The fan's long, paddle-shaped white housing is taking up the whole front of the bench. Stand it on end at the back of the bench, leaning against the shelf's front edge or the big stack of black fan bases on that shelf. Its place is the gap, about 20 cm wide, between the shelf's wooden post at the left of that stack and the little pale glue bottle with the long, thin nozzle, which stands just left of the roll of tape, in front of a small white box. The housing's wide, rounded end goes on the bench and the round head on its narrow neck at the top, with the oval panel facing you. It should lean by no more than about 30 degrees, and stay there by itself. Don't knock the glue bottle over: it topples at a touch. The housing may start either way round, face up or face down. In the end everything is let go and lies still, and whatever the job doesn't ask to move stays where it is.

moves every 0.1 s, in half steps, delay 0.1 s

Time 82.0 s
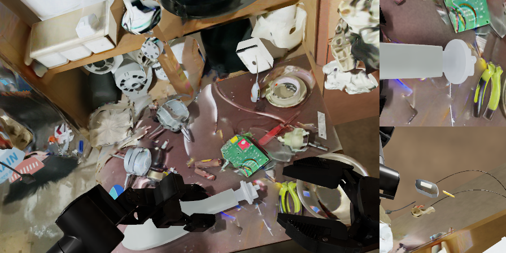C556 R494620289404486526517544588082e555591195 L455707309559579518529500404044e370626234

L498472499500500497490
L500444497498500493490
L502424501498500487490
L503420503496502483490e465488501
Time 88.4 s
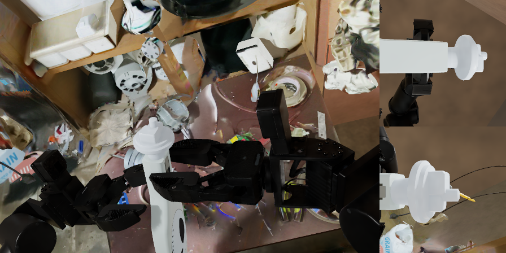C556 R453614301402503518518542589039e560598217 L449625294596471494482457412068e360627219

R526508537501514493490 L469516475499498502512
R530508556501520490490 L474514448499500502509
R524506545499516492490 L479516455499500502507
R513504549499518492490 L490508481
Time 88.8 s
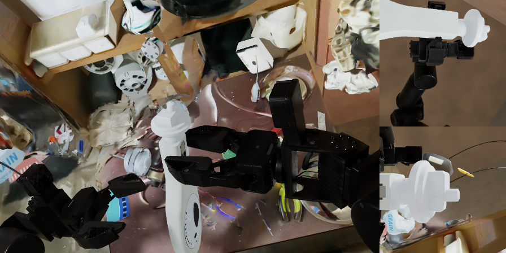C556 R459617310405509530531541586039e560598217 L441629287596472495483456412081e356626213

R508504563501522490490
R504500565501522490490
R503500564501522490490
R501500568501522487490
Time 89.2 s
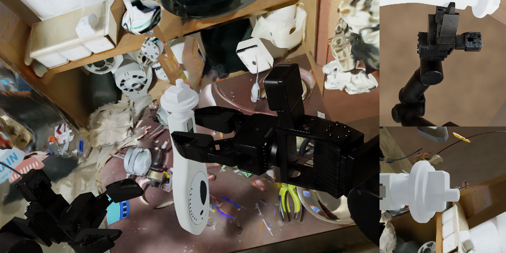C556 R461619324413517546549538579039e559600221 L441629287596472495483456412082e355625211

R503498566501520490490
R504496568502520489490e488522540
R506500572501522487490
R504494571501522490490
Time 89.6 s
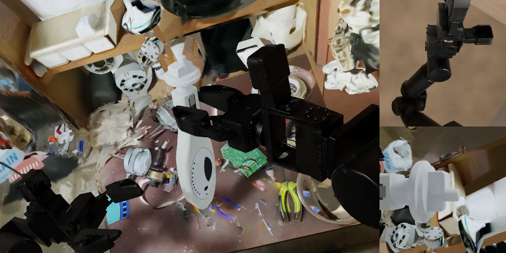C556 R462619338423525559564533569039e558604229 L441629287596472495483456412082e355625211

R506494569501522490490
R509496572501524490490
R509494572501522490490
R506496572499522489490
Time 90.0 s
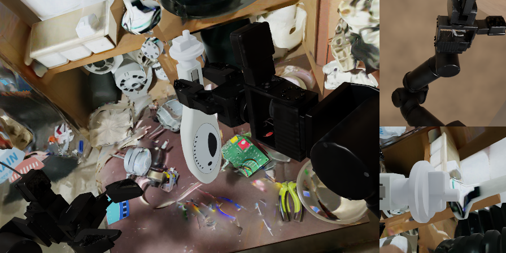C556 R465620352436530571577528557039e554607239 L441629287596472495483456412082e355625211

R506498575501524487490
R503496569502522489490
R500504569502522489490
R502510574502522489490
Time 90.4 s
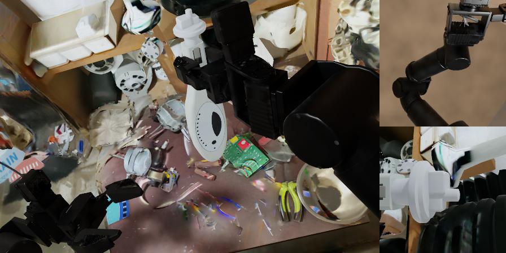C556 R466620366452535581588521543039e547611250 L441629287596472495483456412082e355625211

R500512569501522490490
R500514567499522489490
R497518567499522489490
R497518564501522490490
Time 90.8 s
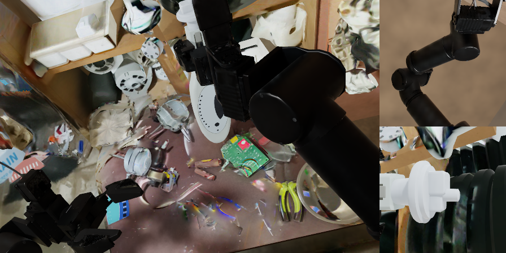C556 R467624380469539587595513528039e538615260 L441629287596472495483456412082e355625211

R497510540500514494490
R496510531500510494490
R502510534501512493490
R499512531500510494490
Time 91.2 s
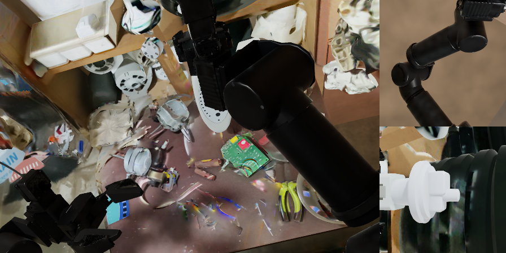C556 R466628388480540589598509519039e530616266 L441629287596472495483456412082e355625211

R497508527501508496490
R503504524501508496490
R500504518500506497490
R501502517501506498490
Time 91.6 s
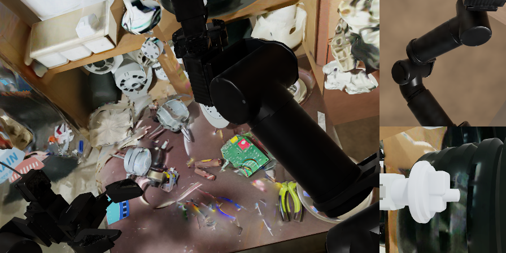C556 R466630392485541590599506514039e525617269 L441629287596472495483456412082e355625211

R502502515501506498490
R502502515500506497490
R502500515501506496490
R502498510
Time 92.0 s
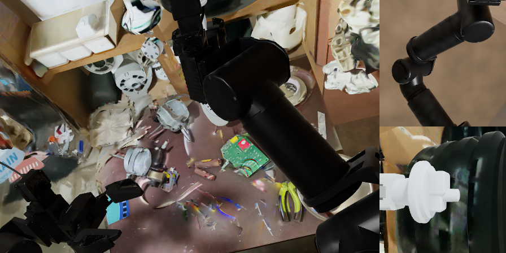C556 R466631394489541590599505510039e523617271 L441629287596472495483456412082e355625211

R500498506
R502496504
R503494503
R502494501
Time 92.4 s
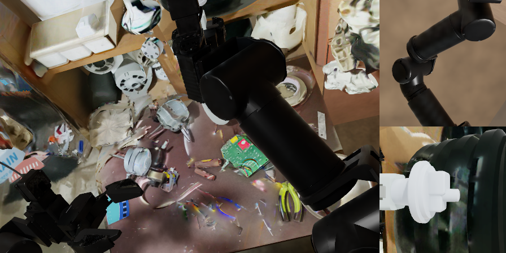C556 R466631395490541591599504510039e522617272 L441629287596472495483456412082e355625211

R502494501
R502496501
R502496501
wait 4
R496510520
R492520536
R490526536
R494520519
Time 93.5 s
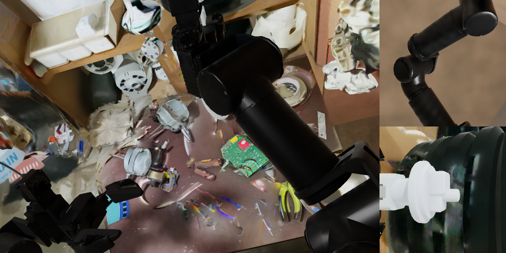C556 R465633400490540591599504509039e520616274 L441629287596472495483456412082e355625211

R495516514
R495516517
R494518516
R495516512
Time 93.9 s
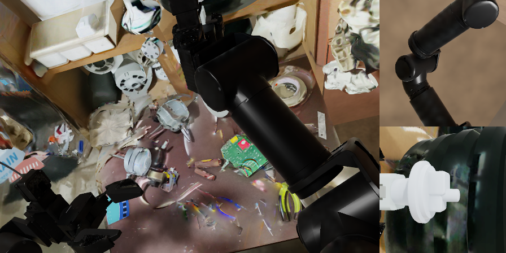C556 R465635403490540591599504509039e518615276 L441629287596472495483456412082e355625211

R496512507
R496512507
R496514507
R496516507
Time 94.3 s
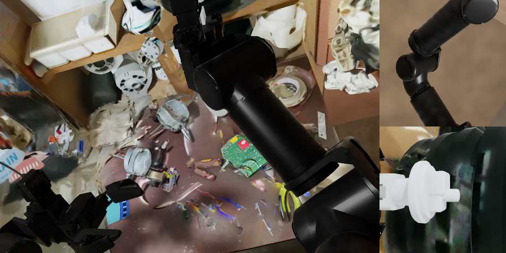C556 R464637405490540591599504509039e517615277 L441629287596472495483456412082e355625211

R496514505
R497508500
R497504500
R498504499
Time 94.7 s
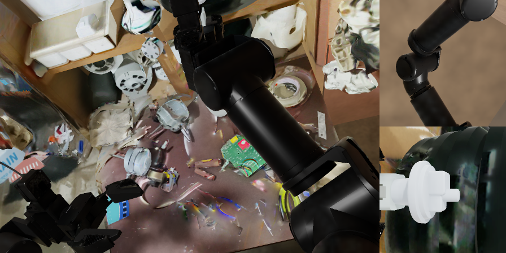C556 R464639406490541591599504509039e516615277 L441629287596472495483456412082e355625211

R498504499
R498504499
R498504499
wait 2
R500500500500498500523
R500500497500498500523
R503498497500500500522
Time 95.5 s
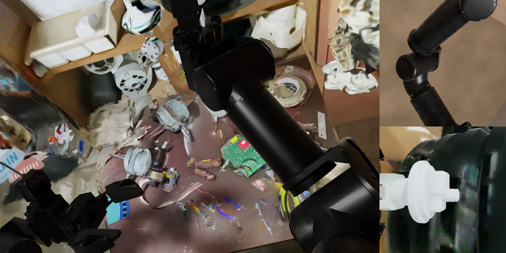C556 R463638406489540591599504510050e516615276 L441629287596472495483456412082e355625211

R502500494500500500511
R504494477
R506488463
R508478448
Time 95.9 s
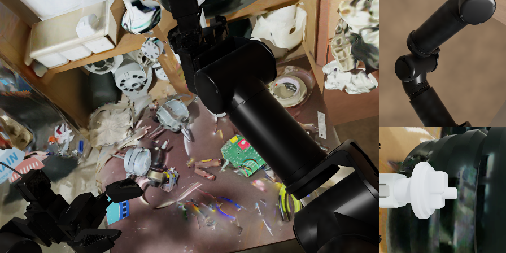C556 R464637402489540591599504510061e518616274 L441629287596472495483456412082e355625211

R509474441
R518462441
R523454443
R532442451501500498521
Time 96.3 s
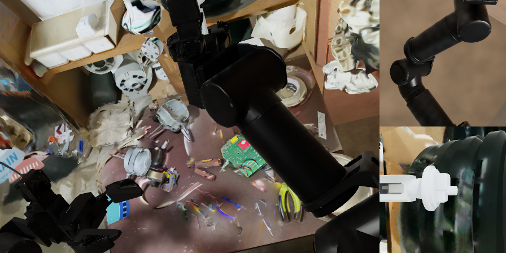C556 R467630391489540591599505510061e524618269 L441629287596472495483456412082e355625211

R535440454500500500521
R525462474500500500517
R511486494501500498508
R500504497
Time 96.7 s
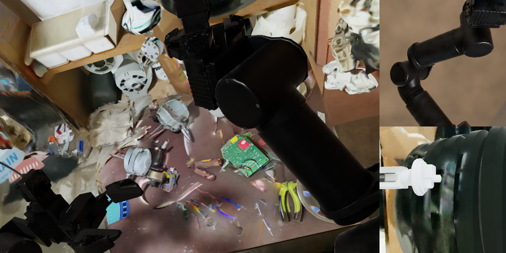C556 R472622385489540591599505510082e528617266 L441629287596472495483456412082e355625211

R500506497
R500506497
R500504497
hold
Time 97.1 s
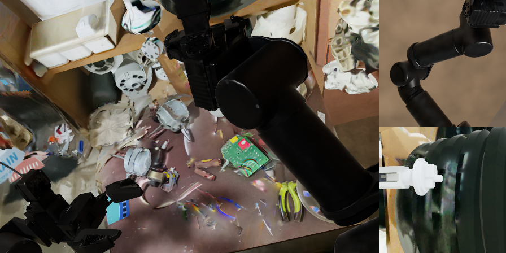C556 R472622385489540591599504510083e528617266 L441629287596472495483456412082e355625211

hold
hold
hold
hold
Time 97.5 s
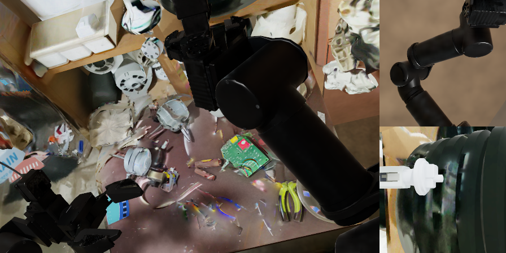C556 R472622385489540591599504510083e528617266 L441629287596472495483456412082e355625211

hold
hold
hold
hold
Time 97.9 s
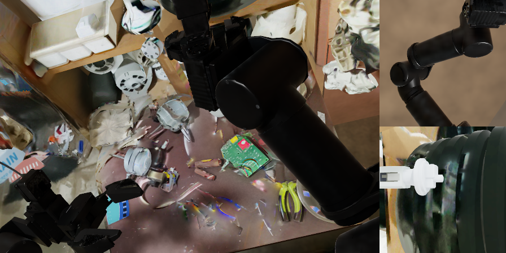C556 R472622385489540591599504510083e528617266 L441629287596472495483456412082e355625211

hold
hold
hold
hold
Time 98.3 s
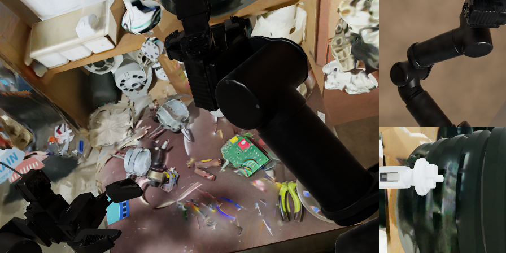C556 R472622385489540591599504510083e528617266 L441629287596472495483456412082e355625211

done
